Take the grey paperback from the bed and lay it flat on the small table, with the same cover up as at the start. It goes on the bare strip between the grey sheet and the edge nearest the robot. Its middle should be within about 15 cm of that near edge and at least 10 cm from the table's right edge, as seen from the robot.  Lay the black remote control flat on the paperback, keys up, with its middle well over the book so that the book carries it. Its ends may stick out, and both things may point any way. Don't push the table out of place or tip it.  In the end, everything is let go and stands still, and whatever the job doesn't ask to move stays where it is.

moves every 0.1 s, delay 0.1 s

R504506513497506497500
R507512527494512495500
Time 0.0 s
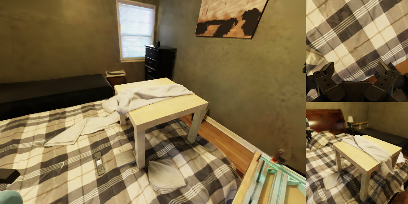C530 R396626274500600497600500497085

R513522549491522490500
R519531566488530486500
R523539581488535483500
R526544590488538480500
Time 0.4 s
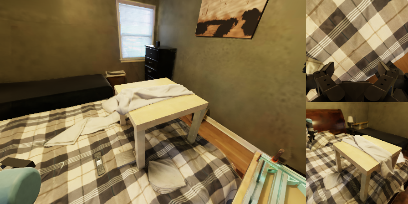C530 R399630284506599490598493482085

R528547595490538479500
R529549598491538478500
R530551599494536478500
R530552599496535477500
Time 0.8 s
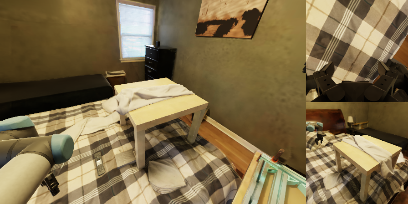C530 R405641307517596478585474454085

R530552599499534477500
R530553599501534477500
R530553598503533476500
R530554598505532476500
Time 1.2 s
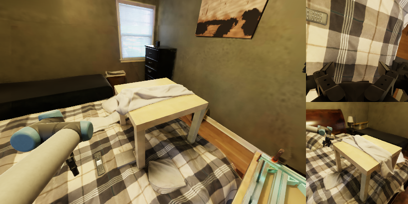C530 R411652331527592470562460433085

R531554598508532475500
R531555597510531475500
R532555597514532474500
R532556597516532474500
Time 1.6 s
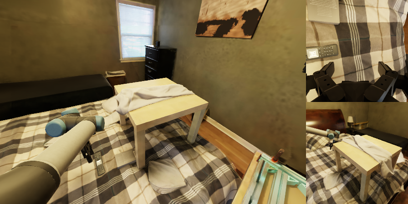C530 R418665355537587467533455417085

R533556597519532474500
R534556596522532474500
R536557595525533475500
R538557594527534477500
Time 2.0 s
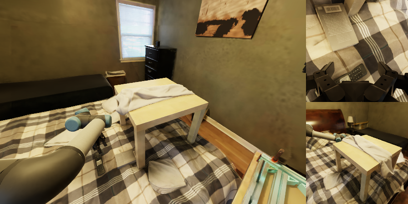C530 R426677379547583469501465406085

R541555587527534481500
R543552581527534486500
R544546561521526491500
R544540542515518495500
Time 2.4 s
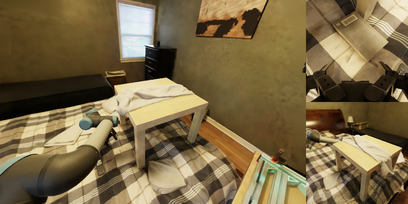C530 R435690401552581474470489405085

R534529525508511497500
R524520513504506498500
R515512506501503499500
R508508502
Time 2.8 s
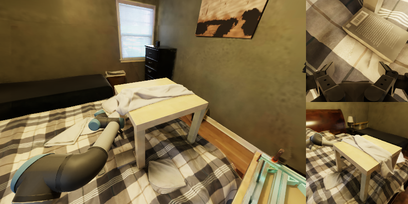C530 R443697409552582476459500409085

R505505500
R503504499
R502504499
R501503499
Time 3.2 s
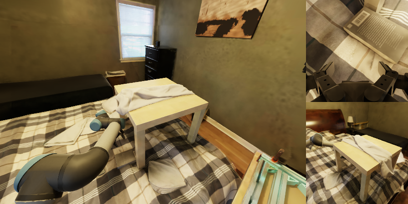C530 R444698409552582476458500409085

hold
hold
hold
hold
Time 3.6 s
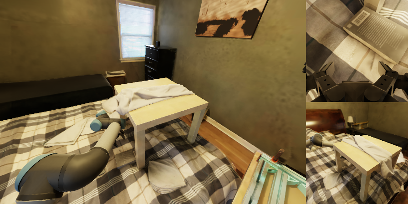C530 R444699409552582475458500409085

hold
R503511501501500502500
R507522503502500504500
R509528501503500505500
R510531499503500506500
R508526491502500505500
R505520485502500504500
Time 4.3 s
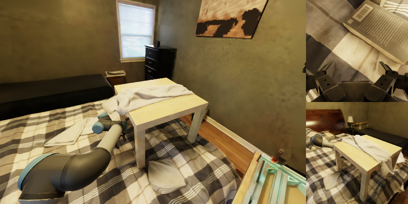C530 R446703410550584477458500409085

R503511480501499503500
R501504476
R499499473501497501500
R498497471501495501500
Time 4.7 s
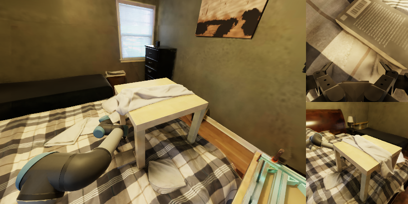C530 R447709405547585477458499409085

R497496470501493500500
R497496469501491500500
R496496468501490500500
R496496467501490500500
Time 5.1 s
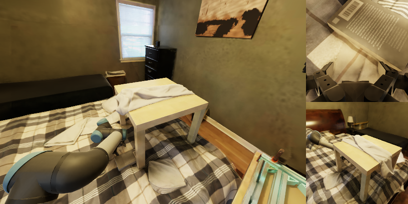C530 R447709398548585480463499407085

R496495467500490498500
R496495467499490497500
R497495467499490495500
R499496467499490493500
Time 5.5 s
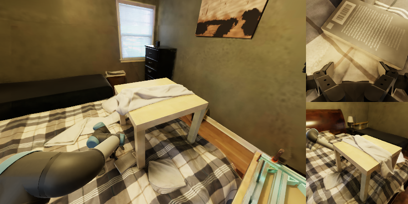C530 R447710390550585484470499405085

R500496467498490491500
R502496467498490490500
R504496467498490489500
R506496468498490488500
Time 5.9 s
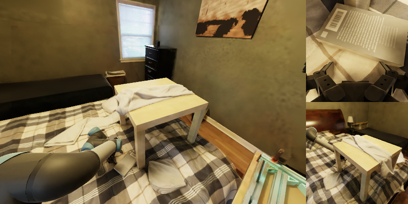C530 R447710382557581486478499402085

R507496469498490487500
R509495471499490486500
R507495479499493489500
R504495486500495492500
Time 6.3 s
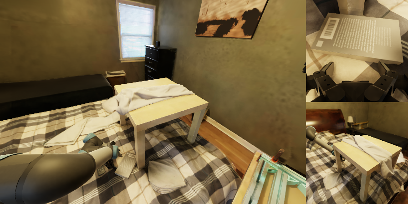C530 R449710374566574490486499401085

R502495493500497496500
R500495497
R500495499
R499496500
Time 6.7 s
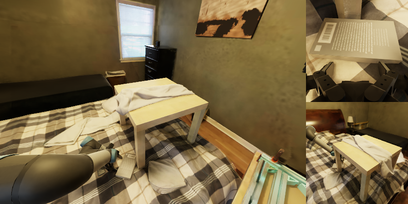C530 R450710372570571491489499401085

R499496500
R499497500
R499498500
hold
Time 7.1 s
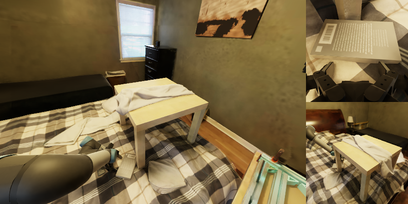C530 R449709372570571492489500401085

hold
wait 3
R501502503500503500500
R501502506500505500500
R503503509500507500500
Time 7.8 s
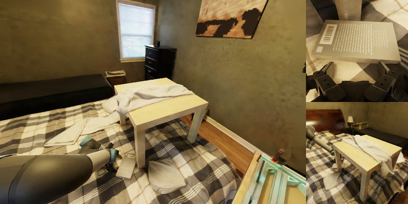C530 R449708372570571492489500401085

R504504511500509500500
R509505509500508500500
R513505506500506500500
R512504504499504500500
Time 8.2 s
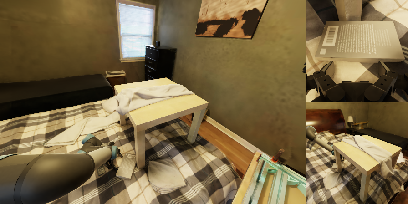C530 R450708374570571488483500401085

R510504502
R506499501
R504494500
R504487500
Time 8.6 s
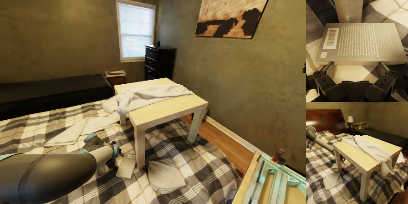C530 R452708375569571486481500402085

R504480500
R507471500
R510464500
R515461499
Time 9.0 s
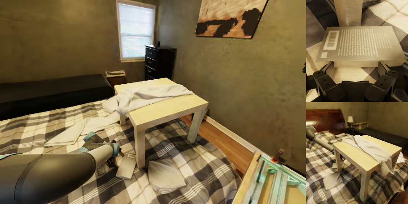C530 R452704374569571486481499402085

R520460497
R525463496501500504500
R529465494502500507500
R534469493503500511500
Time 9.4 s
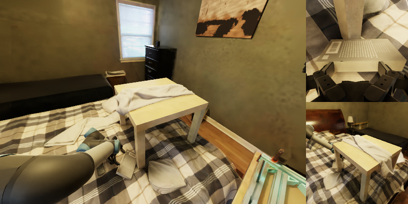C530 R456695374569571486481500402085

R537473493503500514500
R540479492503500512500
R542484491502501510500
R544489491501501507500
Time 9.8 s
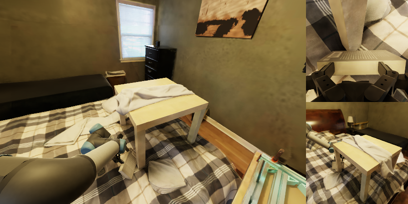C530 R464688373561578488481500402085

R546494490500501504500
R533486492
R520476495
R507473496505491505500
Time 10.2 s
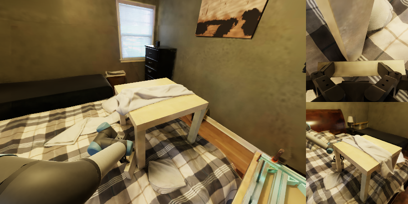C530 R473685371558581488480500402085

R498471497510481509500
R498478494516469510500
R500485491520461510500
R503491484522455505500
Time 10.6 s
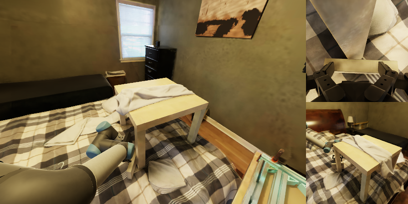C530 R474679370553585501493506400085

R505496479523451501500
R504500473522450495500
R503503468522449490500
R499507463520449484500
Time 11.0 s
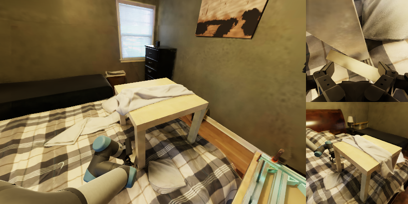C530 R475678366543583536531524408085

R495509460518450480500
R491511457515451475500
R487513454512452472500
R485514451509455469500
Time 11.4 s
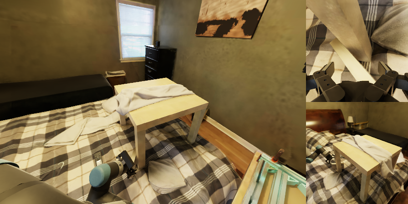C530 R474681357532569565569529434085

R483514448507457468500
R483512449505463471500
R483510450504468474500
R487507463503478482500
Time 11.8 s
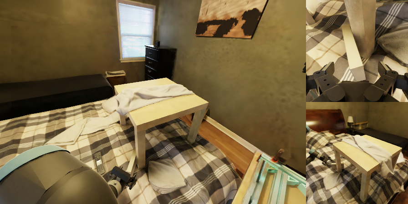C530 R470684346522557579593512465085

R491505475501486488500
R495503486501493494500
R497503493500497497500
R499503496
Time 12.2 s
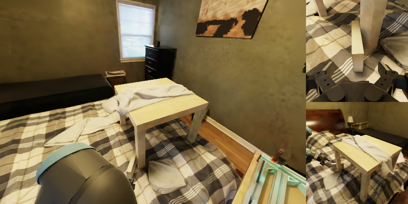C530 R468684339517553583598501479085

R499503498
R500503499
R500502499
hold
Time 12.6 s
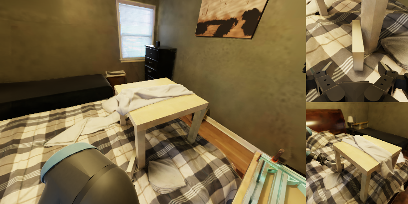C530 R468685338517553583598500480085

hold
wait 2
R504506510500498500491
R508513519500497500491
R511520531500496500478
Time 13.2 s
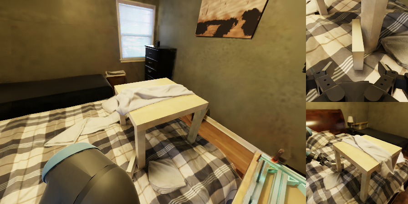C530 R468686338517553583598500480085

R513526539500496500478
R512526540500497500473
R510525539500498500477
R506519530500499500483
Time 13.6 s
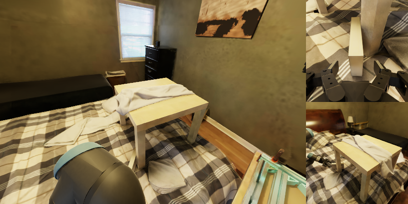C530 R471691346514553584599500483066

R504513521500499500490
R502508513500499500495
R501504508
R500502505500500500460
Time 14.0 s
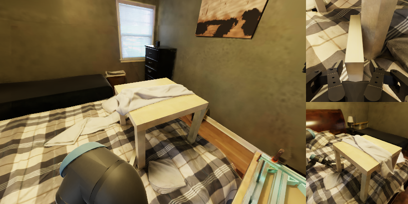C530 R472695352513553584599500484053

R500501504500500500460
R499501503500500500460
R500501502
R500500501500500500460
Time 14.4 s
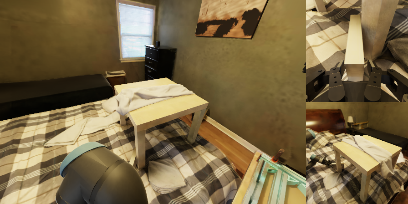C530 R472695353513553584599500484038

R500500500500500500469
R500499499500500500473
R500499499500500500474
R497489499500500500474
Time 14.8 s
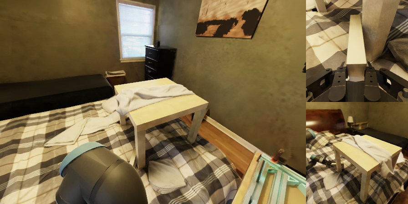C530 R472695353513553584599500484026

R494479500
R486464501
R480452502
R483458502
R487468501
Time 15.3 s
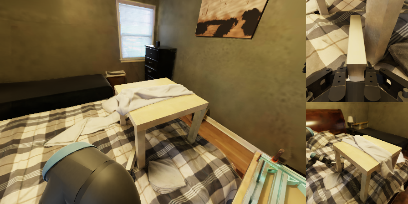C530 R469689353513554583599501484026

R492480500
R496488499
R498492499
R499495499
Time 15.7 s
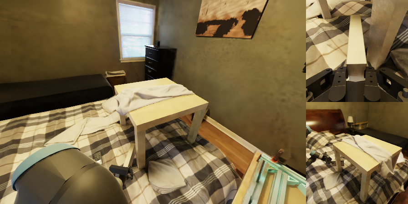C530 R466683354513554583599501484026

R500497499
hold
hold
hold
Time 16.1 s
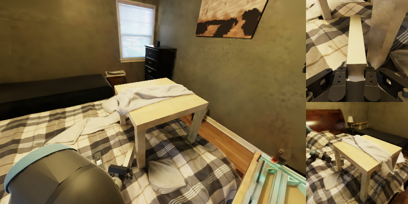C530 R466682353513553584599500484025

hold
hold
R501502500
R501502500
R500502500
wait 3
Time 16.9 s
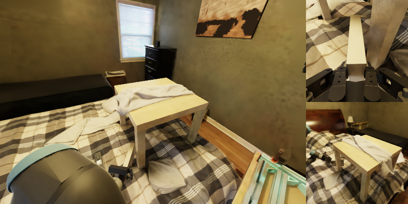C530 R466682353513553584599500484025

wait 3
R492486504498501499490
R483473506497502499490
R473452508494505498490
R466434509492508498490
